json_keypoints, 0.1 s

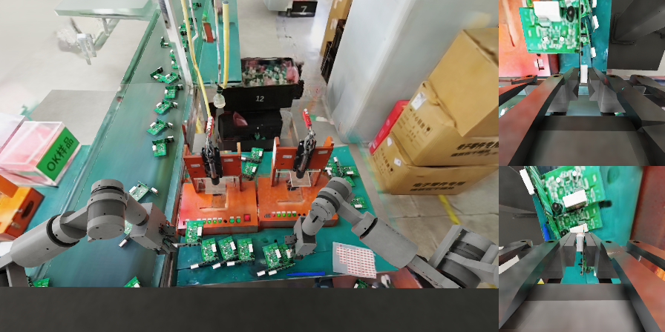R 363 -155 7, 0 6 -100, 100 -2 0, 11. L 347 252 122, 0 -11 -99, -100 -4 1, 11. Base. Camera 106 0 885, 59 1 -81, 0 -100 -1
{"right": {"points": [363.2, -162.7, 127.2, 347.6, -155.0, 7.5, 379.0, -155.7, 7.4]}, "left": {"points": [347.5, 265.5, 241.6, 331.6, 251.4, 122.4, 363.0, 252.6, 122.2]}, "base": [0.0, 0.0, 0.000]}

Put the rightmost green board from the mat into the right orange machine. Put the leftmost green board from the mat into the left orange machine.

{"right": {"points": [362.8, -161.9, 129.6, 353.1, -154.1, 9.9, 373.1, -154.4, 9.9]}, "left": {"points": [347.3, 265.6, 241.3, 337.1, 251.8, 122.1, 357.1, 252.6, 122.0]}, "base": [0.0, 0.0, -0.001]}
